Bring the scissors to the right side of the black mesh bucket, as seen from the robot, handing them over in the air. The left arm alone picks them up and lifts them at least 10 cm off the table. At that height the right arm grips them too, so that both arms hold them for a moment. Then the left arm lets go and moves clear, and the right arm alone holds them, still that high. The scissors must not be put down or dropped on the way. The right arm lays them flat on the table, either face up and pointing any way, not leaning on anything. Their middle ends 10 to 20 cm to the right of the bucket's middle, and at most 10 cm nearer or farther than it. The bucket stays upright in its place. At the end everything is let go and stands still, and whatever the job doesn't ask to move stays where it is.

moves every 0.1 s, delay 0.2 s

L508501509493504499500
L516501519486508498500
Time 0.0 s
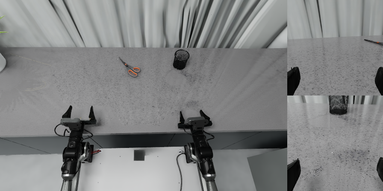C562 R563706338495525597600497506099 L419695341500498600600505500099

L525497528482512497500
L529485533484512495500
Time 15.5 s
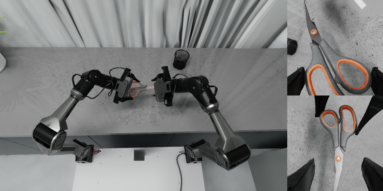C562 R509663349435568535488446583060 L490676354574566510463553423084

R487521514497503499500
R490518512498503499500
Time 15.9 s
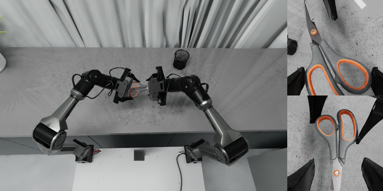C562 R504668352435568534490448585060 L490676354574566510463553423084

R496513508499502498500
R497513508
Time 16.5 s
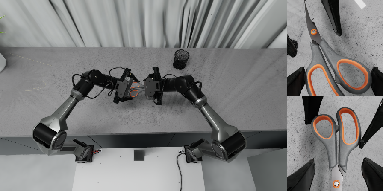C562 R501671354436569533490449586060 L490676354574566510463553423084

R502505504
R502505504
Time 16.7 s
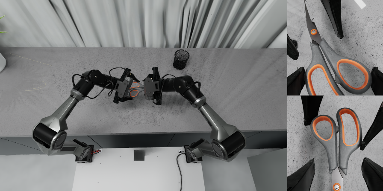C562 R501672354436569533491449586060 L490676354574566510463553423084

R502505504
R502505503
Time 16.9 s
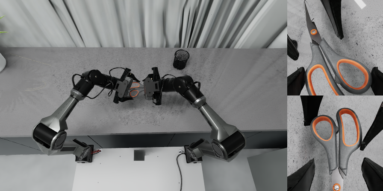C562 R501672354436569533491449586060 L490676354574566510463553423084

R502504503
R501503502
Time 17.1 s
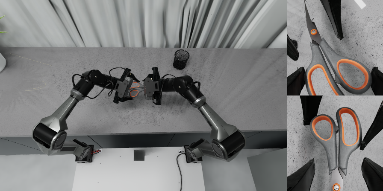C562 R501672355436569534491449586060 L490676354574566510463553423084

hold
hold
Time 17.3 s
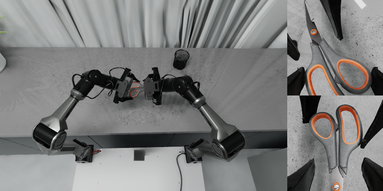C562 R501673355437569534491449586060 L490676354574566510463553423084

hold
hold
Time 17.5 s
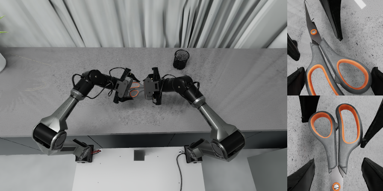C562 R501673355437569535491449586060 L490676354574566510463553423084

R500500500500500500460
R500500500500500500460
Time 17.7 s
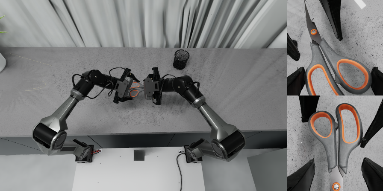C562 R501673355437569535491449586060 L490676354574566510463553423084

R500500500500500500460
R500499500500500500472
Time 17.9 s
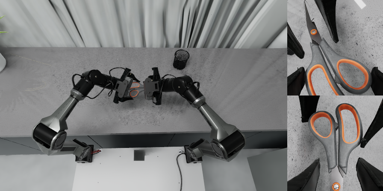C562 R501673355437570534491450586028 L490675354574566510464553423084

R500499500500500500472
R500500500500500500472
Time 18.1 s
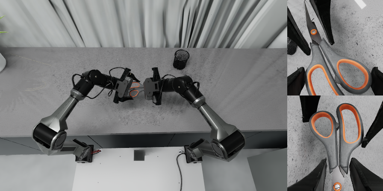C562 R501673355437570534491449586028 L490675354574566510464553423084

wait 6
L500500500500501500515
L500500500500501500515
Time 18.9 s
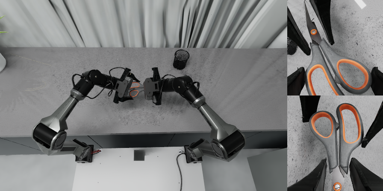C562 R501673355437570534491449586028 L490675354574566510464552423084

L500500500500501500513
hold
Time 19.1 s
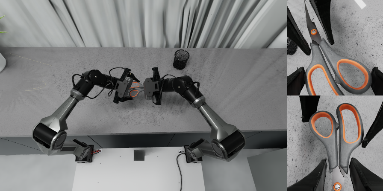C562 R501674355437570534491450586028 L490675354574566510463553423097

R500498499
R500498499
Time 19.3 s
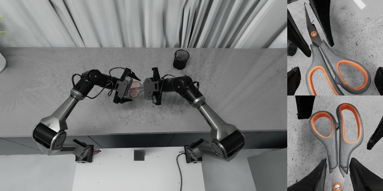C562 R501674356437570534491450586028 L490675354574566509463553424098

hold
L487494501502497500500
L474485501504495499500
L474485500504496499500
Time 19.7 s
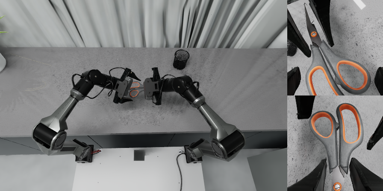C562 R501674356437570534491450586028 L490675354575566510463553424098

L470486501505494500500
L467488502506493500500
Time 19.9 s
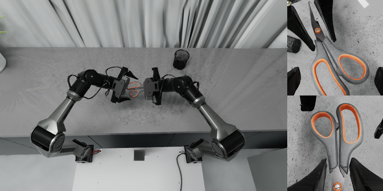C562 R501674356437570534491450586028 L485670354575564515466557425098

L472492503505493500500
R514498506499505502490 L480497503504495500500
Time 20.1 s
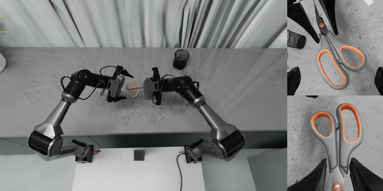C562 R501674356437570534491450586028 L480668354575564520469559426098

R527498513497510504490 L487501503502496500500
R537498518496513505490 L489502503501496500500
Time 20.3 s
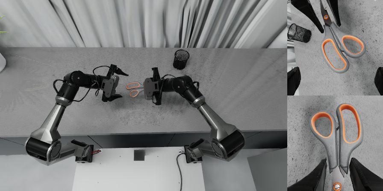C562 R502674356437570535492450586028 L476665355574562525472562427098

R530499514497510504490 L491503503500497500500
R530500513497509504490 L492503504500497500500
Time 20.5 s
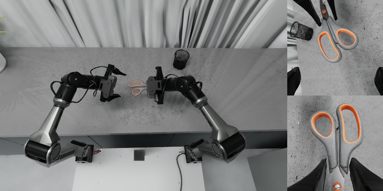C562 R508673359439569538501452588028 L474665355574562527473564428098

R532501514497510505490 L492503504500497501500
R537501517496512506490 L491503504500496501500
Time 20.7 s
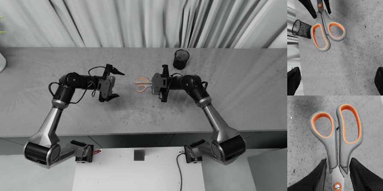C562 R513673361440568541507453588028 L473664355574562528474564428098

R528501513497509505490 L492504504500497500500
R528502512497509505490 L491504505500497501500
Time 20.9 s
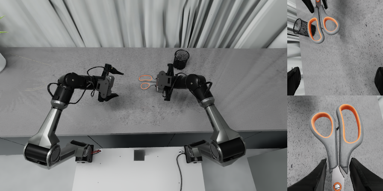C562 R519673364441567545515454588028 L472664355573561530474565429098

R530502513496509506490 L491505505500497501500
R535503516496511507490 L491504504500497500500
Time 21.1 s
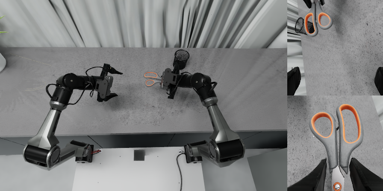C562 R524673367442566548521455587028 L471663355573561531475566429098

R526503512496508506490 L493504504500497500500
R526505513496509506490 L494504504500497500500
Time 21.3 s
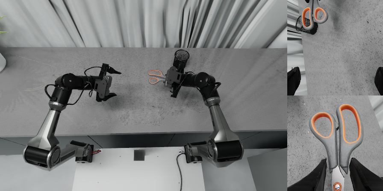C562 R530672369444565552529457585028 L469663356572561533476567430098

R529508515495509507490 L494504505500497500500
R534509518494511508490 L492504506500496500500
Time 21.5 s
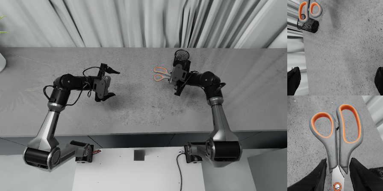C562 R535672372446564555535458584028 L468662356572560534476567430098

R525508514495508507490 L493505506499497500500
R525508514495508507490 L494504506499497500500
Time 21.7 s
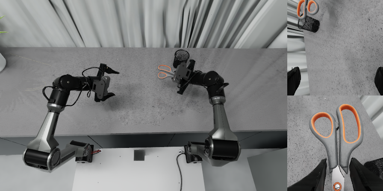C562 R542673375448563558542460581028 L467662356572560535477568430098

R527507515496509508490 L494504505500497500500
R533507518496511509490 L494504505500497500500
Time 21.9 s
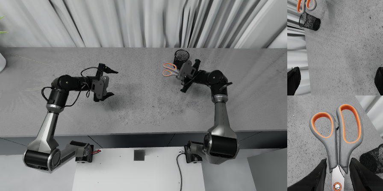C562 R546674377451563559548463580028 L466662356571560536478568430098

R524505514497508508490 L495505505
R525504514497508508490 L495505506499497500500
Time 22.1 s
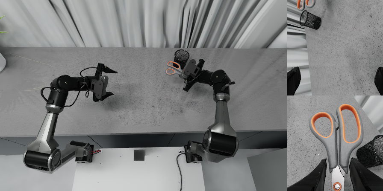C562 R552676380453563562555466576028 L465661356571560538478569431098

R528504516497509509490 L494505506499497500500
R534504518497511510490 L494504506499497500500
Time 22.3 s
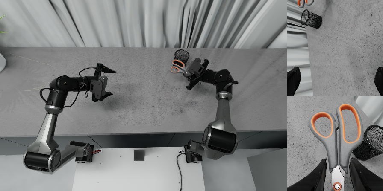C562 R557677382455563563560469574028 L465661356571560538479570431098

R525503514498508509490 L495505505
R525503513498508509490 L496505505499497500500
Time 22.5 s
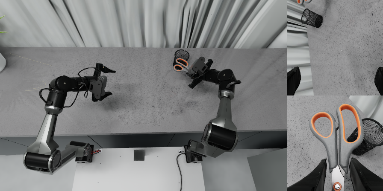C562 R563678385457563565566472570028 L464661356570559539479570432098

R528503514498509509490 L496505505
R534504517498512510490 L495505505499497500500
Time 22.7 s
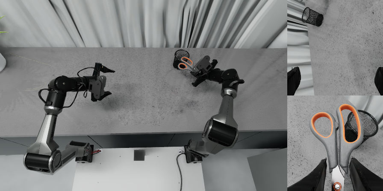C562 R568679387459562567570475567028 L463661356570559540480570432098

R525502513498509509490 L495506506
R526502513498510509490 L496506506
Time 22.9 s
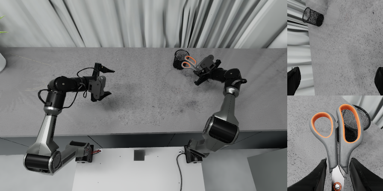C562 R574681389462562568575477562028 L463660356570559541480571432098

R527502513499510509490 L496506506499498500500
R533504515498512509490 L496506506
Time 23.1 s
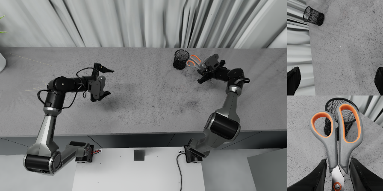C562 R579682392465562570579480558028 L462660356569559541480571432098

R525502512499510508490 L496506506499498499500
R523506515498510507490 L496506505
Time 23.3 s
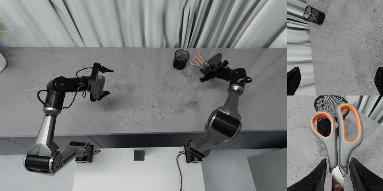C562 R585684394468563571584484552028 L462660357569559542480571433098

R522510517497510507490 L497506505499497499500
R525514520496512507490 L497506505499497500500
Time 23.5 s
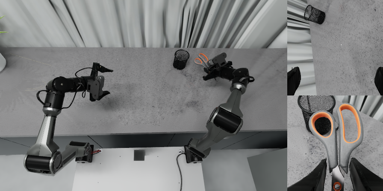C562 R590686396471563572588487546028 L461660357569558543481572433098

R519511515497509505490 L497506506
R510515517496508504490 L497506507498498500500
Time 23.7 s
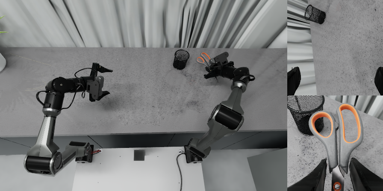C562 R594689400474564572591491540028 L461660356569558543481572433098

R501519520495507504490 L497506508498497500500
R496524524493508505490 L498507507498498500500
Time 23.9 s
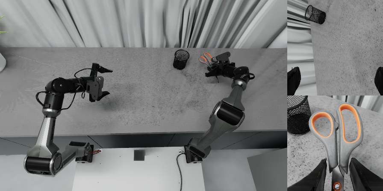C562 R598693402478566572594493535028 L461660356569558543481572433098

R493518519494506504490 L498507507498498500500
R491517518495506503490 L498507507498498500500
